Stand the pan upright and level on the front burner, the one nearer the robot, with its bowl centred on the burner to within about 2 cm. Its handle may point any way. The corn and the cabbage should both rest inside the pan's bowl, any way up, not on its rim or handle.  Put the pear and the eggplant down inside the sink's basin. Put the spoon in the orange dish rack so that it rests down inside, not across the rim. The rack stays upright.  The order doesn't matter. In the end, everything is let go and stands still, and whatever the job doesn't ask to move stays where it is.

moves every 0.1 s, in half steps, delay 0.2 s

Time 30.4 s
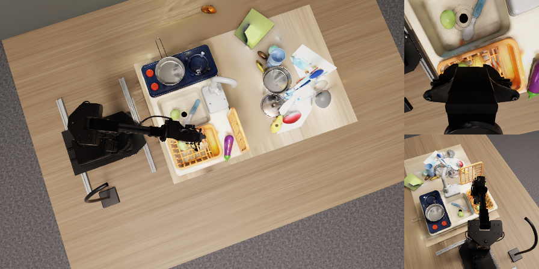C583 R490771284496599510400495503041

R510496484506492500500
R508494486504492501500
R508496486506492500500
R510496484506492500500
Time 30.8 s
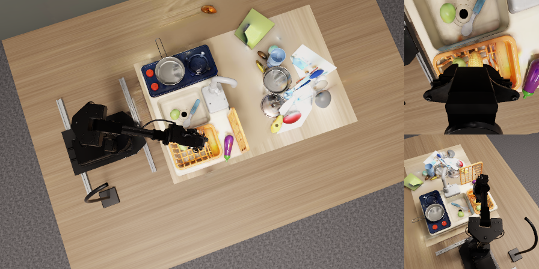C583 R492771281495599512400495495041

R507494487
R504494496
R501494499
R501496499
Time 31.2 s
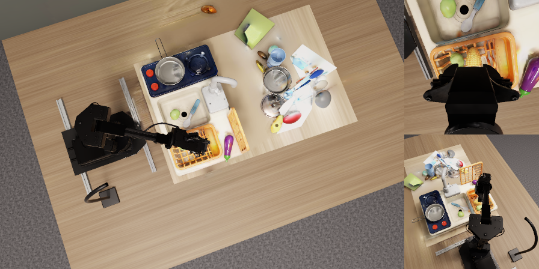C583 R493771279494599514401495491041

R501496499
R501494499
R501496499
hold
hold
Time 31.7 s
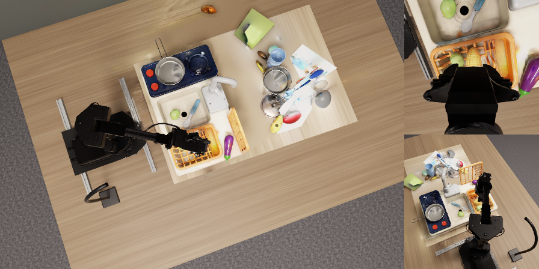C583 R494771279494599514401495491041

hold
R499524504500498500500
R494546509500496500500
R492552511
R490538510
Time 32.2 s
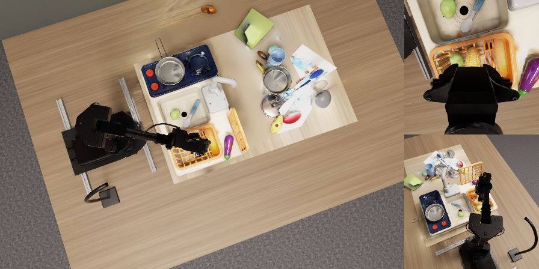C583 R495773279496599514401497490041

R493530507
R496530507
R496530507
R497526506
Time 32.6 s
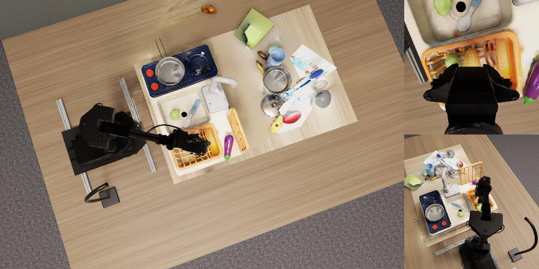C583 R494779279495599515400496491041

R496516507
R496516507
R497518506
R496522504
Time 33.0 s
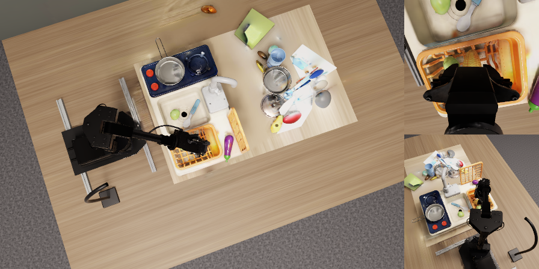C583 R494782280495599515401496491041

R496516504
R496514504
R496512504
R496510504499498501494
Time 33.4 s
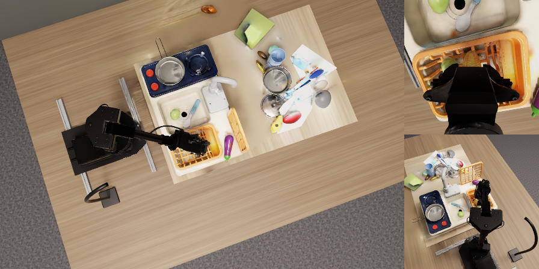C583 R494784280495599515401496490041

R496510504499498501494
R496508504499498501488
R496506504499500501488
R496506504500498500488
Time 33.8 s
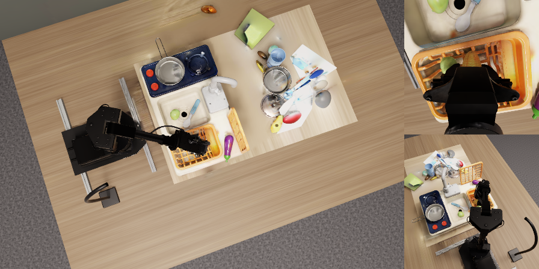C583 R494785280494599515401496490035

R497504503500498500494
R497504503499500501494
R497504503499500501494
R497504503500498500504
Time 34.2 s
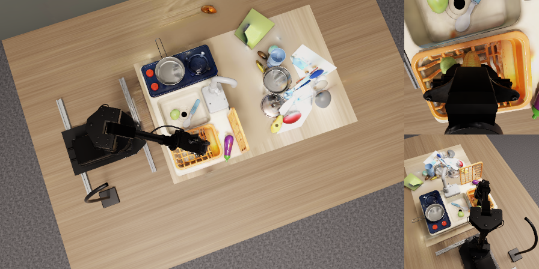C583 R494785280495599515401496490035

R497502503
hold
hold
hold
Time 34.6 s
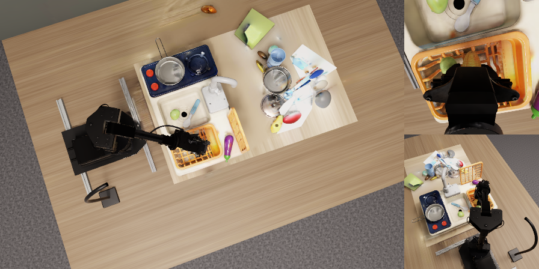C583 R494785280495599515401497490035

R504484496499502499500
R508464491496502496500
R507446490
R506432489497504497500
R508420486497506494500
R513412484499504493500
R511440486499504493500
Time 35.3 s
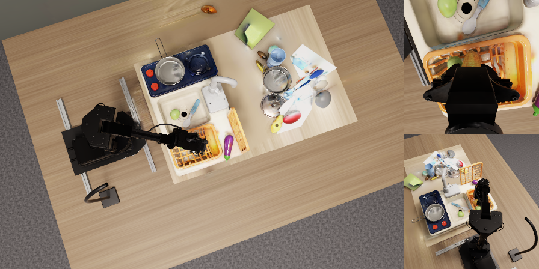C583 R492778280491599514401492490035

R510468487497502492500
R506482489497502494500
R506482489
R506482489
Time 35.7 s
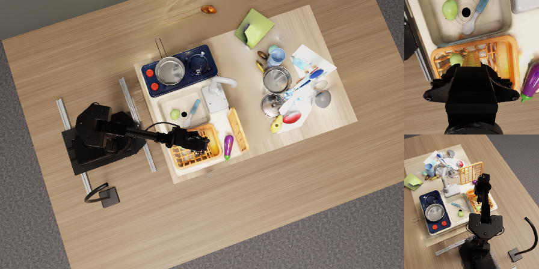C583 R493772280492599514401494489035

R506482489
R504484493
R503492494
R501496496
hold
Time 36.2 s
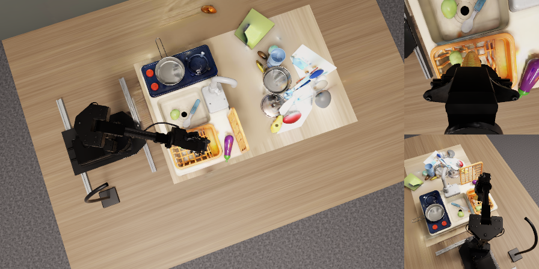C583 R493771279494599513401495490035

hold
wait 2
R492486528504498501500
R486476554510494501500
R489476551508494500500
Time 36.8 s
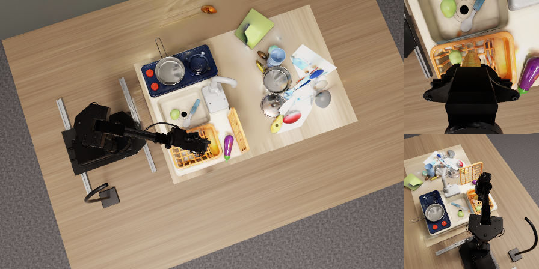C583 R493770279493599514401494491035

R482488558507494501500
R472496568506496503500
R465498575507494504500
R474502553506494506500
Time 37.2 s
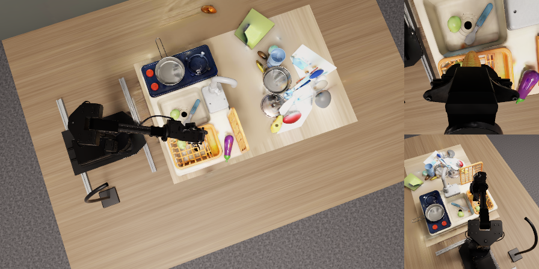C583 R491764290495599516401497489035

R477502553504496504500
R474498567506498503500
R471494578508492500500
R474492575508494500500
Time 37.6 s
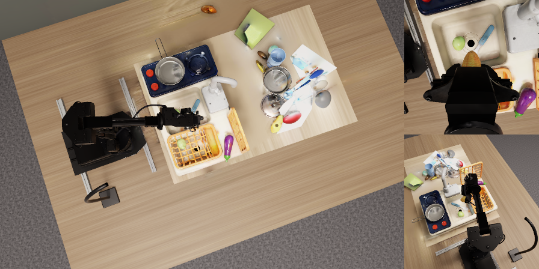C583 R487763301494598518401496487035

R477488575507494499500
R478486577507494499500
R486490554507496499500
R484496554506494500500
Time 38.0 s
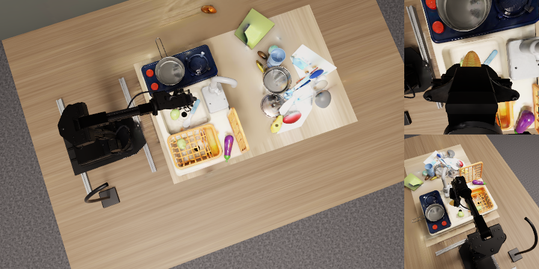C583 R481762314491597520401494484035

R481494568507496501500
R474498581507494504500
R485500552506496503500
R484508554504494501500
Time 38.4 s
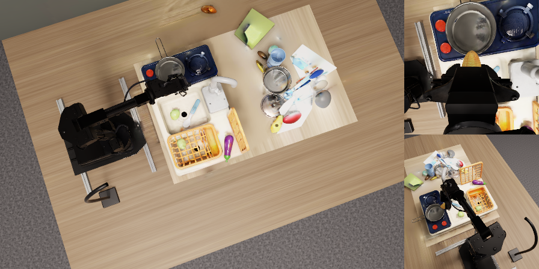C583 R477759325491597523402495482035

R479512564506496500500
R475512571507494501500
R482508550506496503500
R489522526503498503500
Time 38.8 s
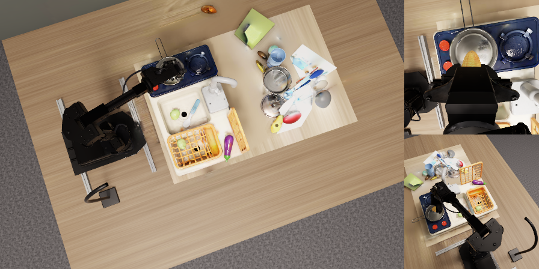C583 R475760334490597524402496479035

R492536514500502503500
R487540510499502507500
R487536510499500507500
R487532507
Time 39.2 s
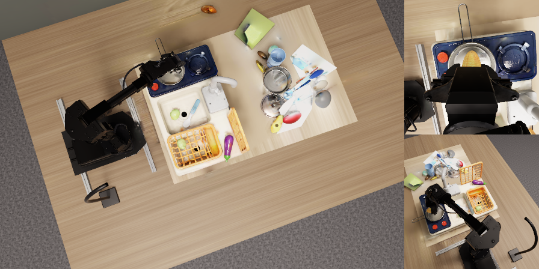C583 R474763339492596526402498479035

R487526507
R492524506500498503500
R493526504
R493526504500496503500
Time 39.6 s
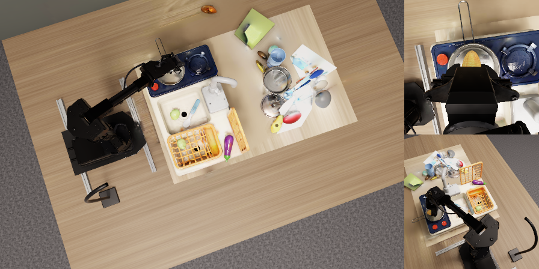C583 R474766340491596526402497479035

R493522504
R493522504
R490518504
R490514504
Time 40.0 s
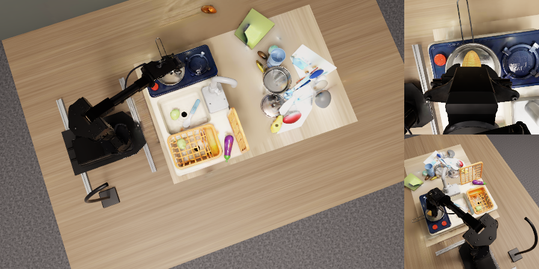C583 R474769340491596526402497478035

R493510504
R493510504
R493510504
R493510504
R496508504
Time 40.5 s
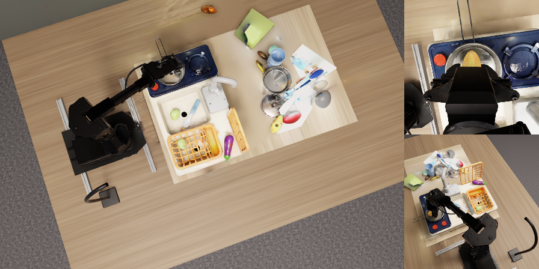C583 R473769340491596526402496478035

R496504501
hold
hold
hold
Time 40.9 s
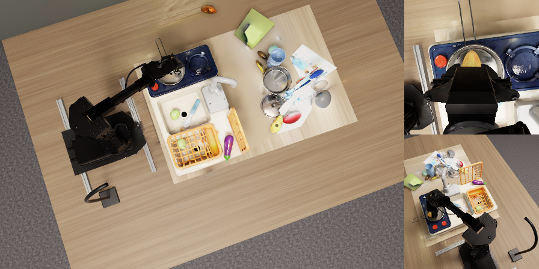C583 R473770340490596526403495478035

hold
R500500500500500500514
R501500501500500500510
R500500500500500500505
hold
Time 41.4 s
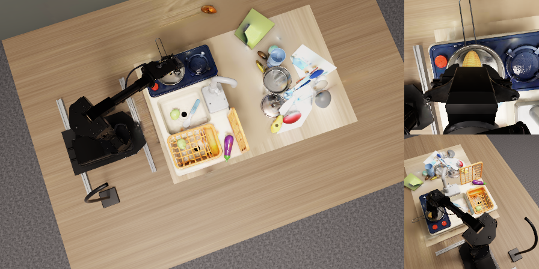C583 R473770340490596526403495478045

hold
hold
R506468500500502497500
R510436498500502494500
R514440469497500497500
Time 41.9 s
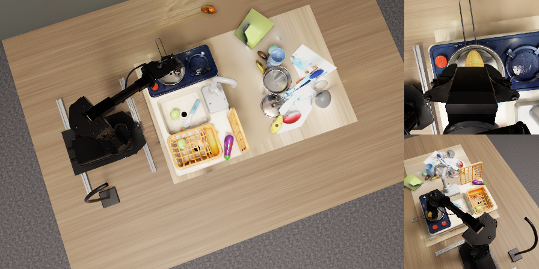C583 R472770340489596525403495478045

R523450445496498496500
R525462432493500499500
R520484430490502502500
R516504429489500503500
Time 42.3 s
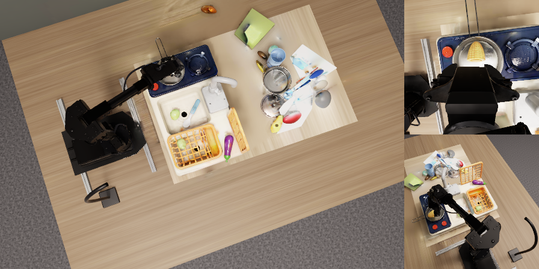C583 R474762333486596522403492476045

R512516425487500507500
R508510441489500506500
R506512439487500507494
R512516431489498509494
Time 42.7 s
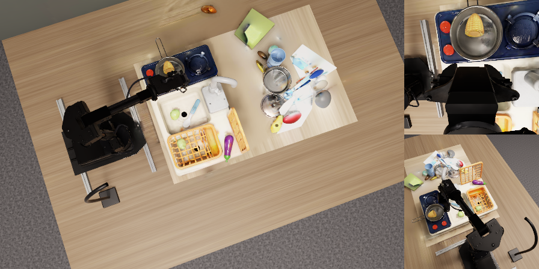C583 R477763321485597517404489475045

R516518421487500510493
R509512445489502509495
R506512445489502509500
R508514432487498507500
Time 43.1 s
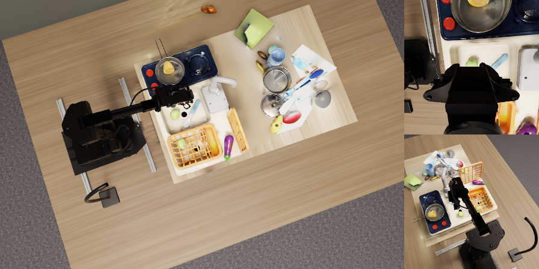C583 R480765310482598512405485474036

R512516419486500509500
R506510448490500507500
R509508450492502506500
R515506439490498504500
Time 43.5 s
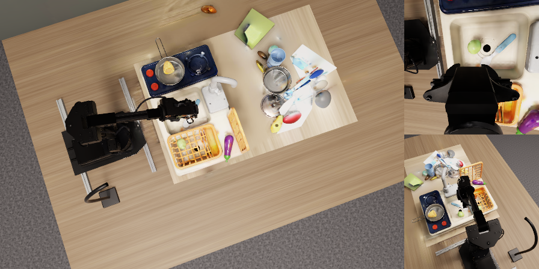C583 R482768298478597505406481473035

R516506438490500504500
R514502449492502503500
R507500465493502501500
R507500470492502503500
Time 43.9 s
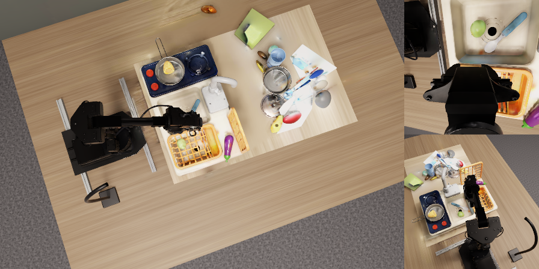C583 R484771289475597500407476472035

R508500472492500503500
R508500472493500504500
R505498474493500504500
R504498476494500503500
